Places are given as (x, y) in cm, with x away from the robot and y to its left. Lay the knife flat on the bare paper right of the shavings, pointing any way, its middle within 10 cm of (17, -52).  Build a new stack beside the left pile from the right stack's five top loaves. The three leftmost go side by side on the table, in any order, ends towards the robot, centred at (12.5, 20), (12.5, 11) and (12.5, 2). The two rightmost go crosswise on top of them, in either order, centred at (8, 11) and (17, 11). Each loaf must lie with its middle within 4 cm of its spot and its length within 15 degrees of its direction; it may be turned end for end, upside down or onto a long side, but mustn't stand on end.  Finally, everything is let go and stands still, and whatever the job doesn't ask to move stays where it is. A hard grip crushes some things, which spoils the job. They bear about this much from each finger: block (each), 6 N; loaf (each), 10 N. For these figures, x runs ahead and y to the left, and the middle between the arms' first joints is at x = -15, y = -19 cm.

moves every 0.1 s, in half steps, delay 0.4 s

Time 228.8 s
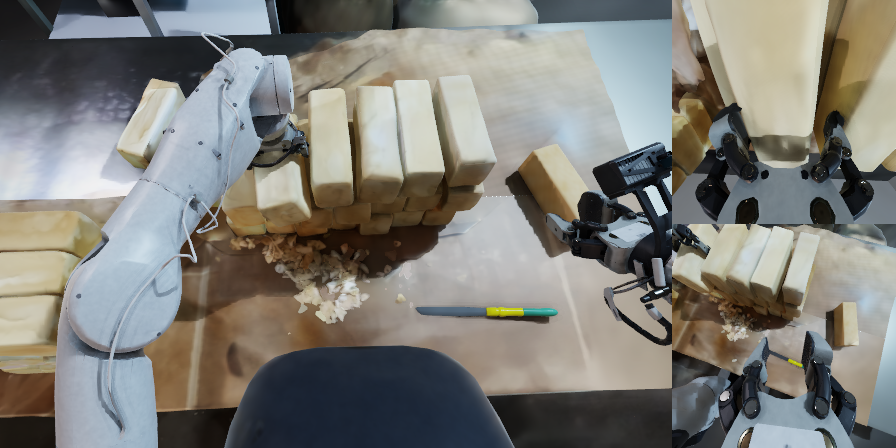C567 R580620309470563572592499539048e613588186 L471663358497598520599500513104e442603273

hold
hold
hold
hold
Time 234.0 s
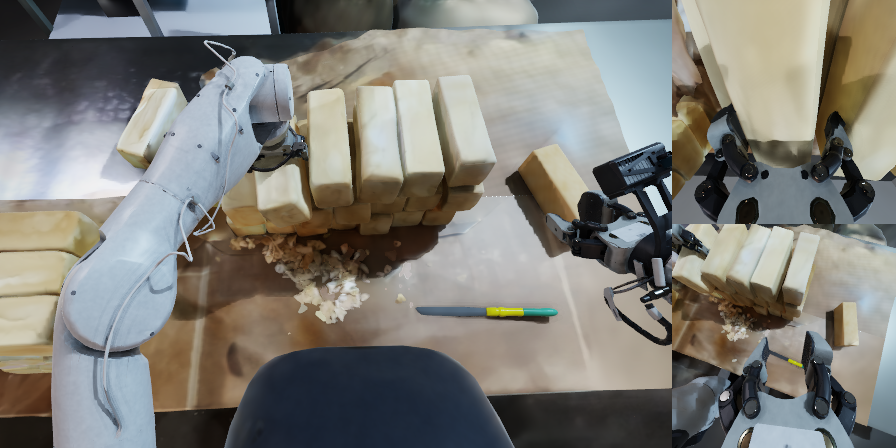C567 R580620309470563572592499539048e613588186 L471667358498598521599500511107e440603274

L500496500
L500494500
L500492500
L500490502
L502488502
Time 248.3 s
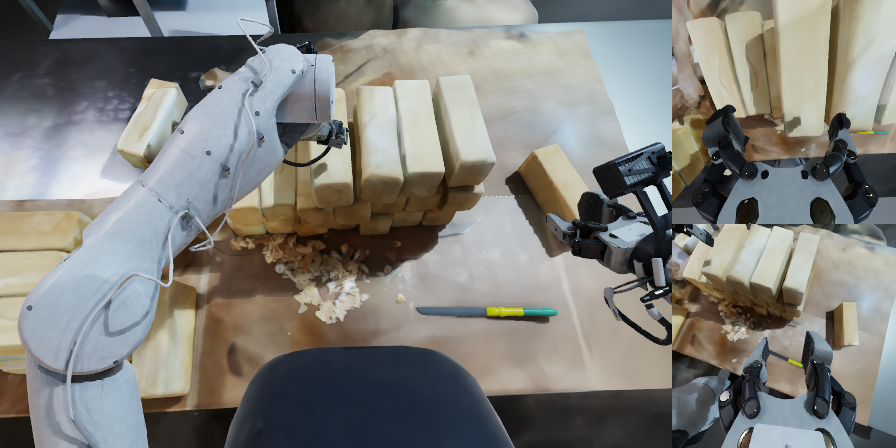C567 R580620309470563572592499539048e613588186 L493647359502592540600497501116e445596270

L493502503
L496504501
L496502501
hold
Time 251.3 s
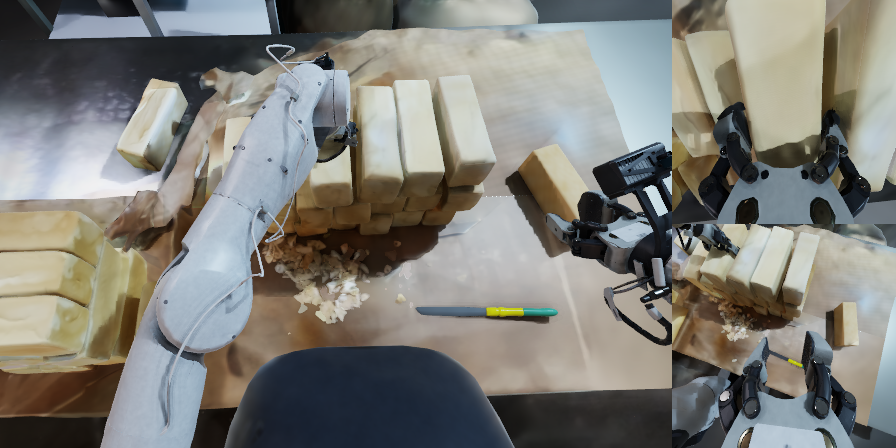C567 R580620309470563572592499539048e613588186 L497665371506591540600493500094e460613274

L500500500500500500495
L500500500500500500507
hold
hold
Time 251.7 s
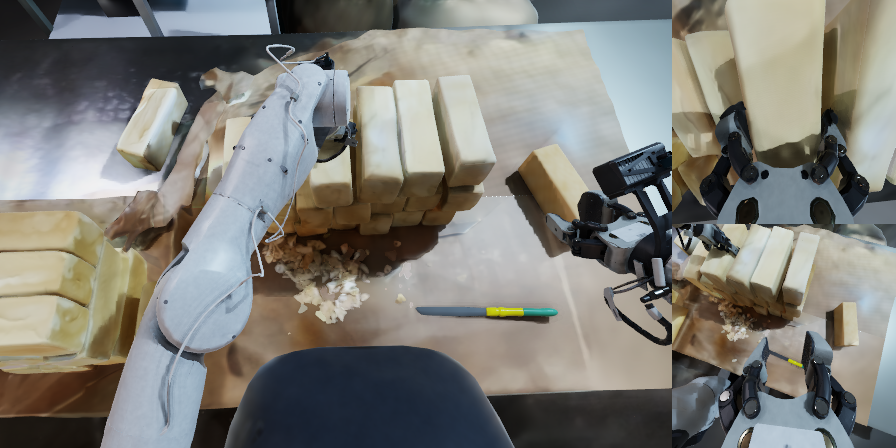C567 R580620309470563572592499539048e613588186 L497665371506591540600493500091e460613274

hold
hold
L500496500500500500505
L500494500
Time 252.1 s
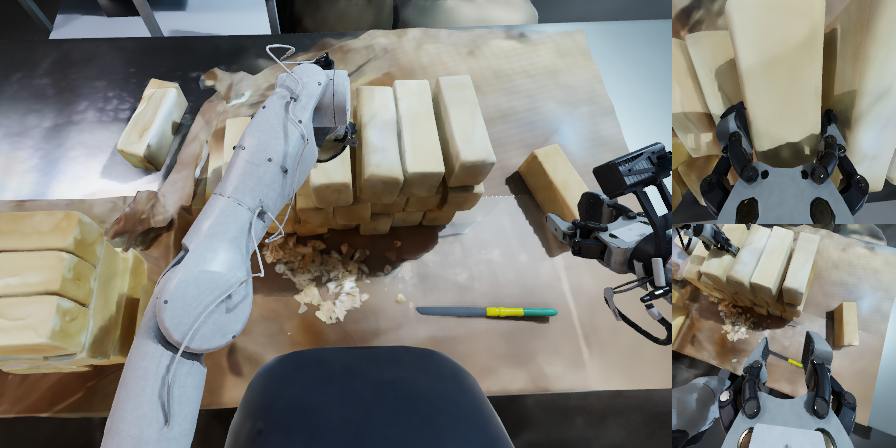C567 R580620309470563572592499539048e613588186 L497665371506591540600493500090e460613274

L500486498
L501480496
L501470492
L500464490
L501472494
L502484498
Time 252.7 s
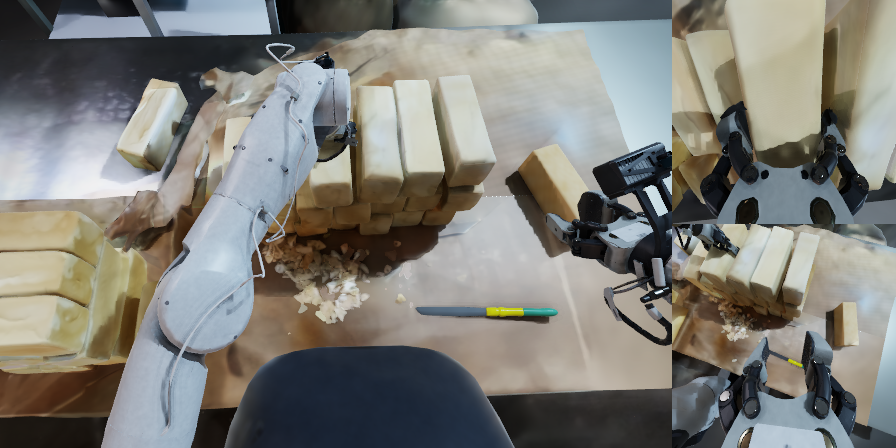C567 R580620309470563572592499539048e613588186 L497664370506592540600494500089e459612274

L502492500
L502492502
L502490502
L502490502
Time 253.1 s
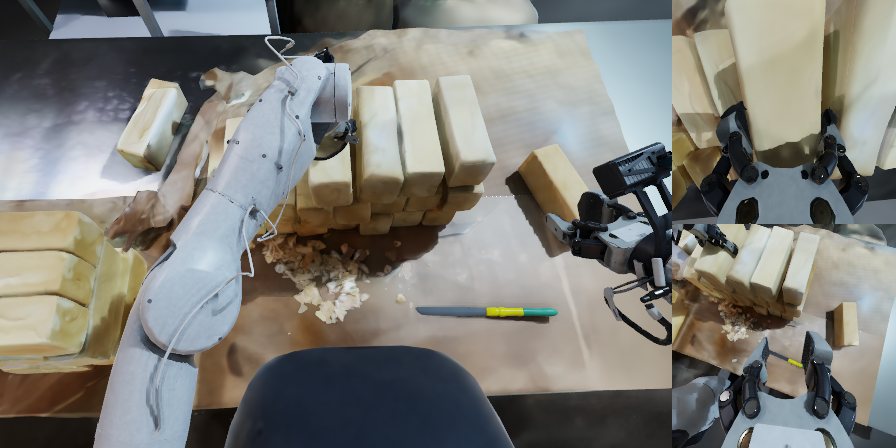C567 R580620309470563572592499539048e613588186 L497661368505592540600494500089e457609274

L502494502
hold
hold
hold
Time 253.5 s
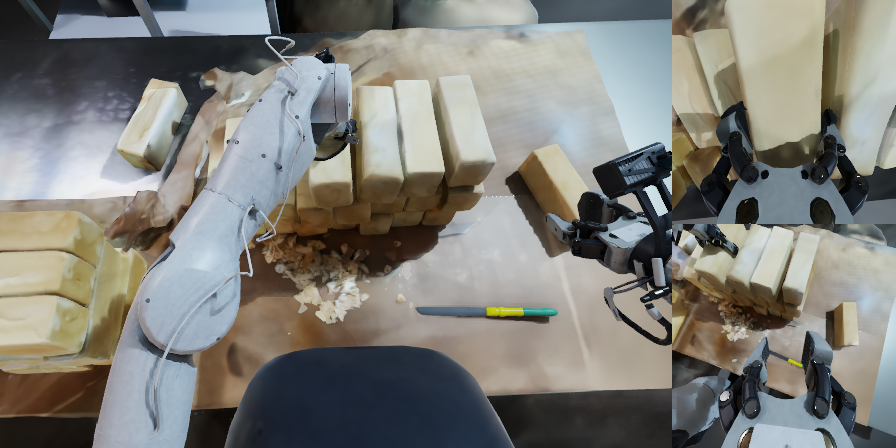C567 R580620309470563572592499539048e613588186 L497660368506591540600494500089e457609274

hold
L493500481
L484500463
L471494444500500502500
L470494432
L465496414499500504500
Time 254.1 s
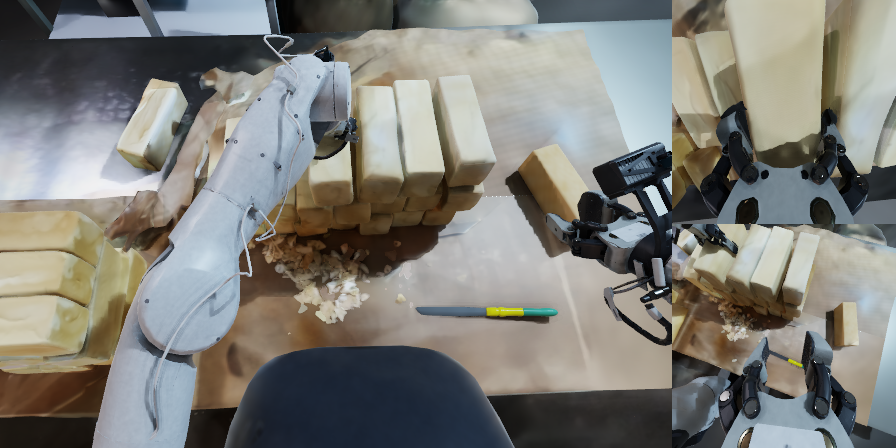C567 R580620309470563572592499539048e613588186 L497660367506591541600493500089e452607274

L461496403
L460496395499500504500
L458496395
L458496397499500504500
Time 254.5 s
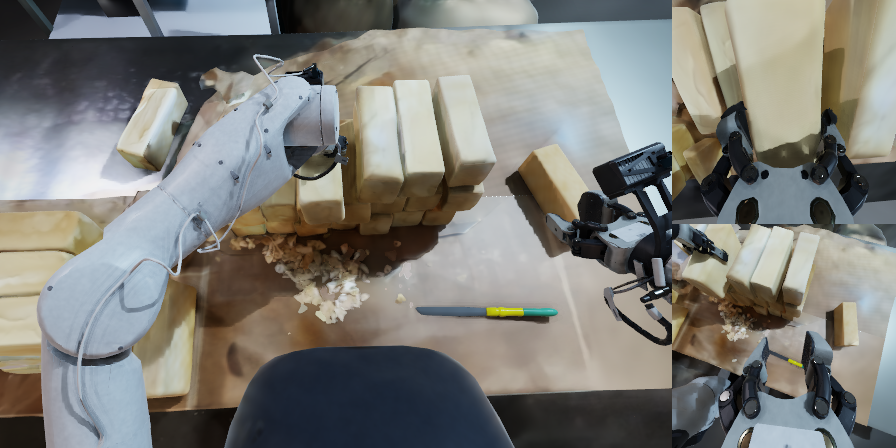C567 R580620309470563572592499539048e613588186 L490660354504591541600495502089e434599271

L456496396e447438432
L451500400
L442500404503498507500
L437516407e455460423
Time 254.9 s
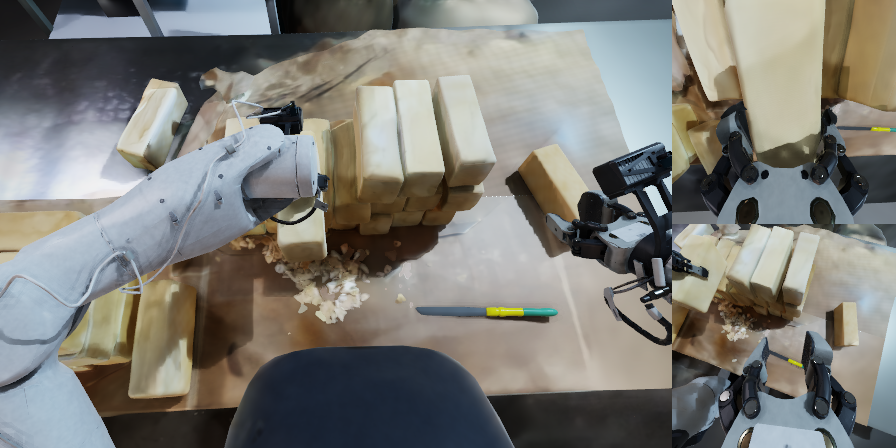C567 R580620309470563572592499539048e613588186 L482659333502592540600496504089e417591262

L432526415
L426544426
L429556430e439514442
L425566440e445516443
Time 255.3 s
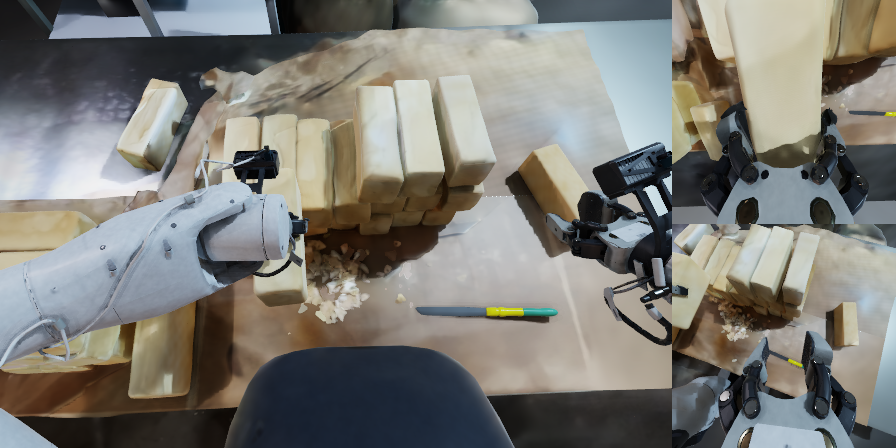C567 R580620309470563572592499539048e613588186 L472661313500592540600498504089e406583248

L424568446
L424572448498500498500
L428574446
L436576460e468524454
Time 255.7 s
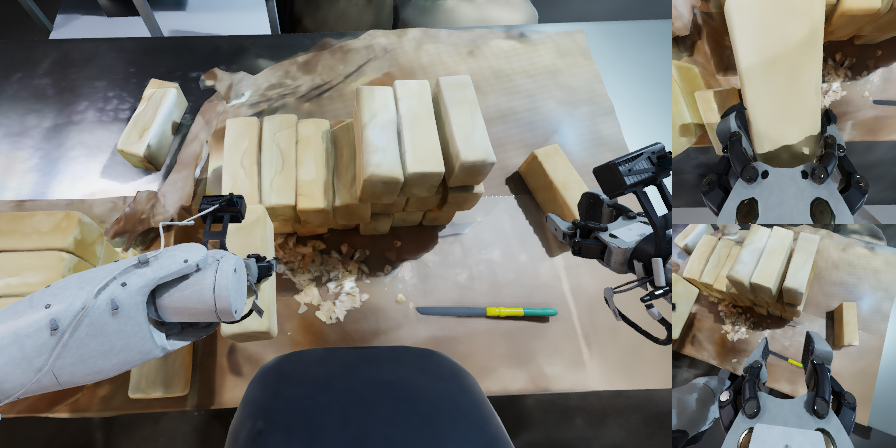C567 R580620309470563572592499539048e613588186 L457671300499591541600499504089e394585236

L444578474e483512471
L450572483
L465570479
L478566478
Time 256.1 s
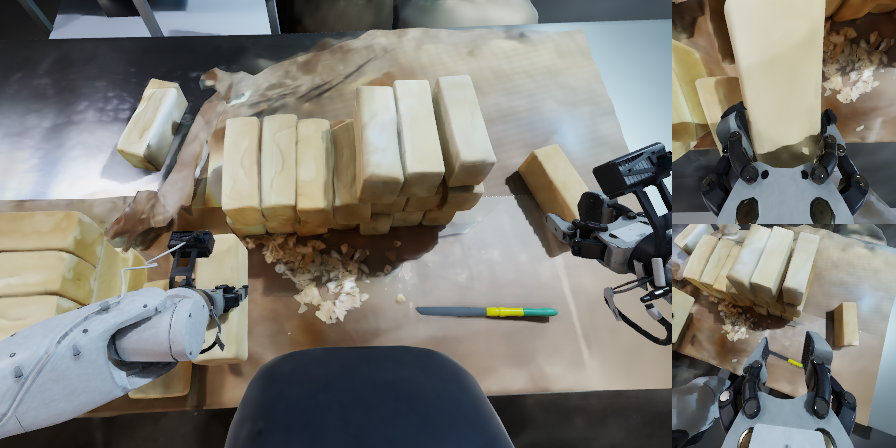C567 R580620309470563572592499539048e613588186 L443686291501591541600497503089e383592227

L484560479e499508514
L490552478e505502517
L490548478
L494542479
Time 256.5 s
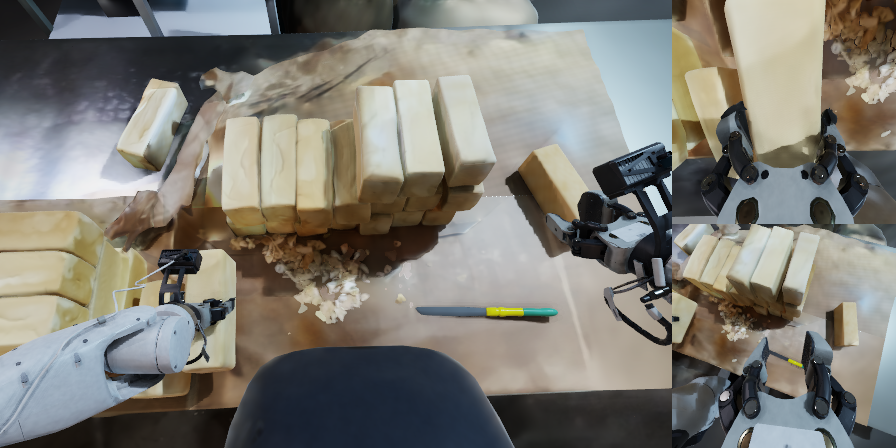C567 R580620309470563572592499539048e613588186 L435699289500591542600498504089e381596225

L496538479
L497532481
L499528482e507498516
L499518486e508492512
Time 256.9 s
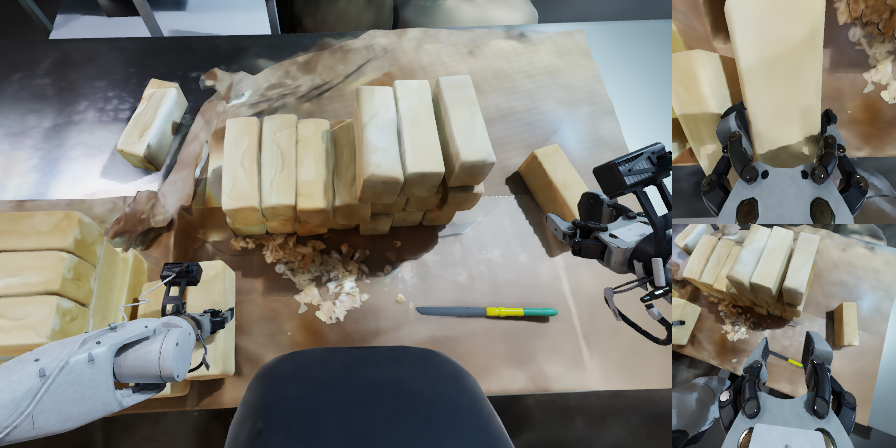C567 R580620309470563572592499539048e613588186 L433708286500591541600498504089e381598228

L498508489
L499504494
L499504494
L499504496
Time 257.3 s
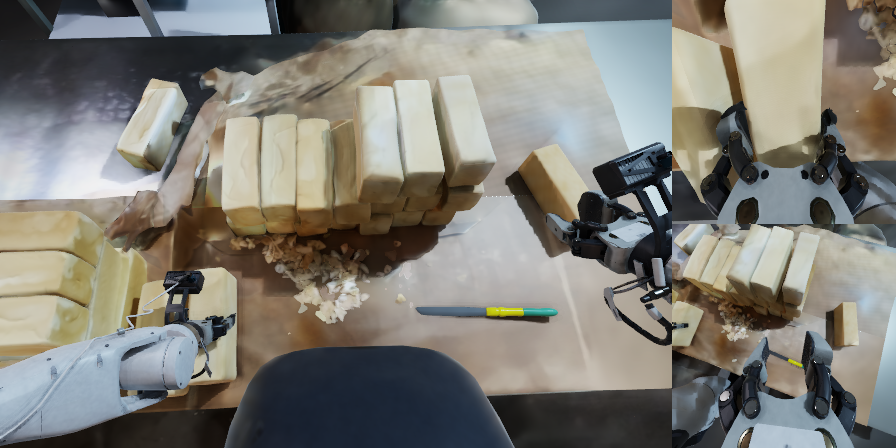C567 R580620309470563572592499539048e613588186 L433712284501591541600497504089e381599231

L499502496
L499502496
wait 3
R485506516496502499540 L500500500500502500514
R470512531491506496540 L500498500500502500509
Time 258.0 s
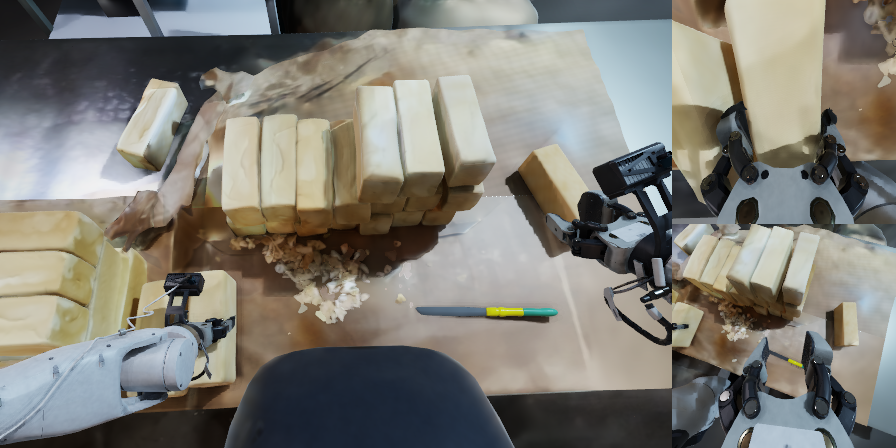C567 R580620309470563572592499539048e613588186 L433713283500591541600498504089e381599231

R448520554483508493532
R433526569479510492513 L500498498
R416536584475512491505 L501476508e515470495
R406542593471514491500 L498456520e519454483
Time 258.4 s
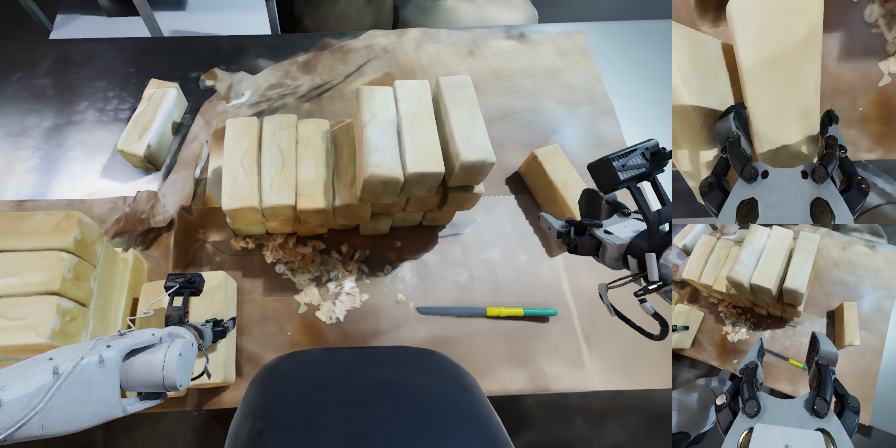C567 R577621312472565571593500537080e610584192 L433712283501591541600498503099e382598231

R401544598467514490500e407464666 L491418529
R401544598467514492500e403492667 L486394530
R397544599470514495500 L478368520
R399544600470514495500 L468356506
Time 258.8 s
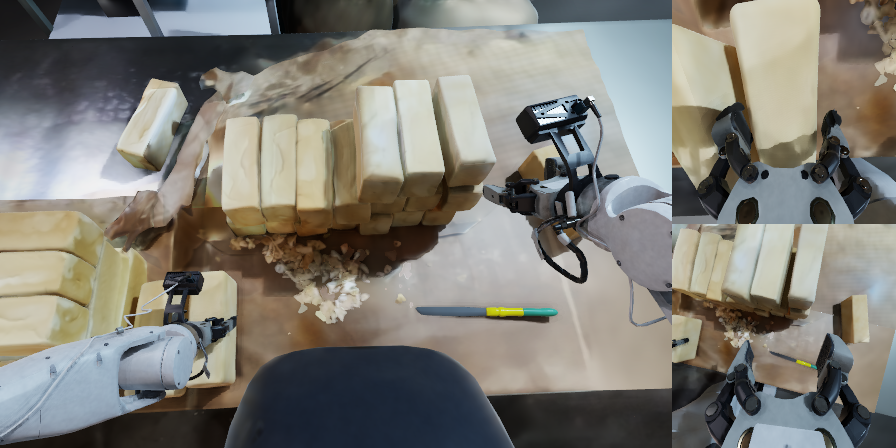C567 R562626328482577561596501527093e598573215 L433708285501592540600498503098e383594227

R403550596474512495500 L460352507506500499500
R405554597480510496500 L455352512508500499500e526480379
R418558583488506500500e409602610 L447354521516498501500e521498396
R428558572494504501500e423610588 L446356531522498500500
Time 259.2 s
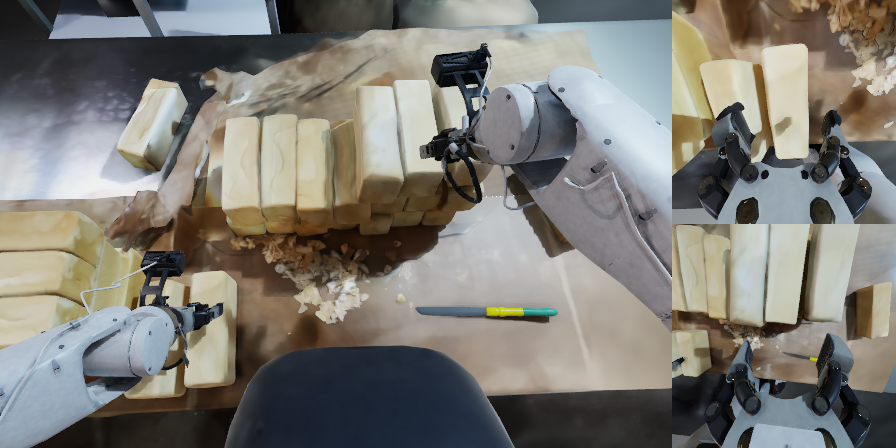C567 R542634347492590543599501515093e577573246 L429685286501592538600497503098e388583211

R445552555 L439360532526500501500
R451546544 L437362531530502501500
R477526526 L447376523532516502500
R492512509 L458390517533528500500
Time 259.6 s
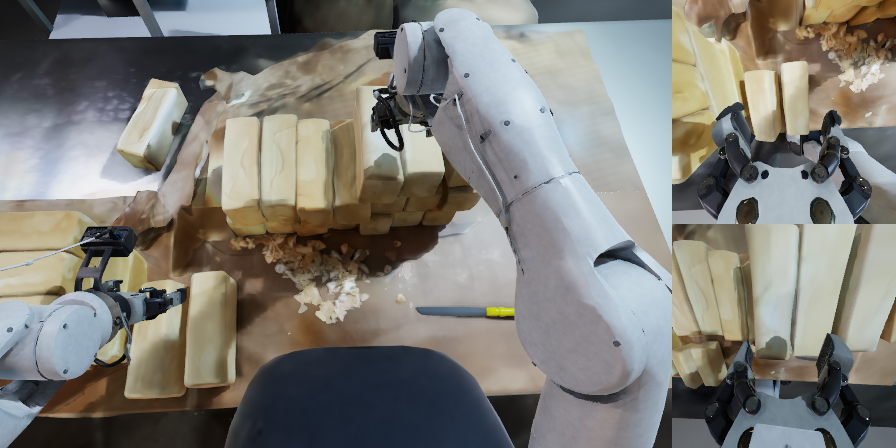C567 R527644364496594534600501510093e557590268 L420657289502589545600496502098e392580190

L472416507529534497500
L479432502525538496500
L484444501521536496500
L484448501519532493500
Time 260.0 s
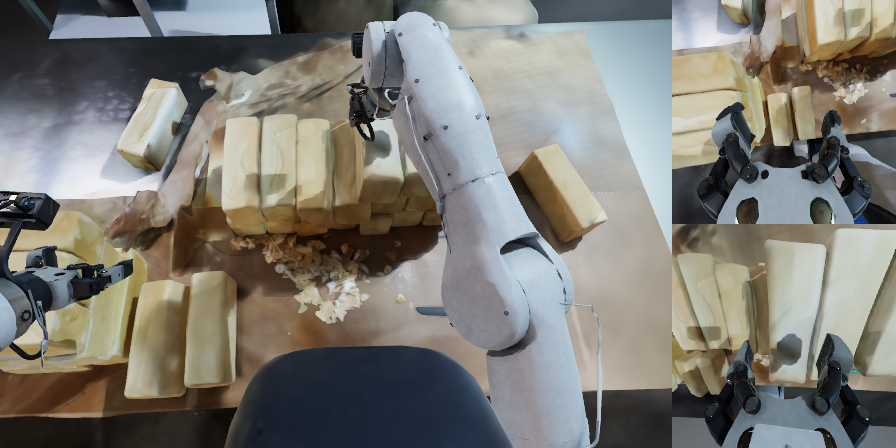C567 R520649369495594534600501510093e548604276 L410632294508578562599498489098e393585178

L487458502515528495500
L487466502513522496500
L492482501509512497500
L494496499
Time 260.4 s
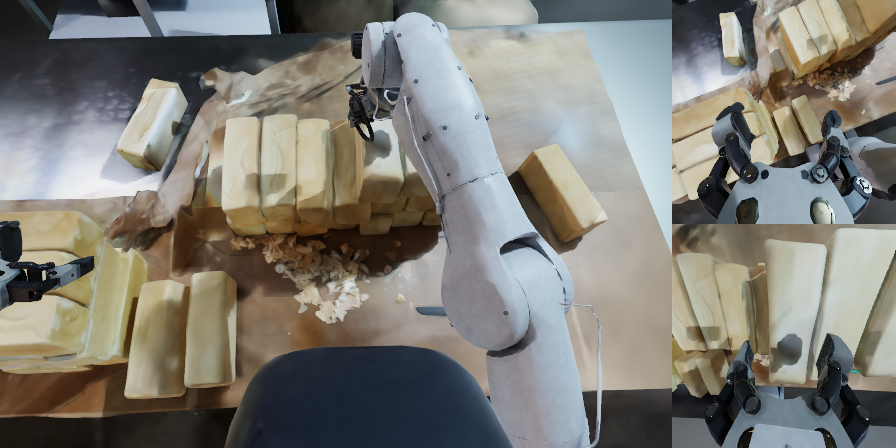C567 R520649369496594534600501510093e548603276 L407620294529566569593499462098e388594175

hold
hold
hold
hold
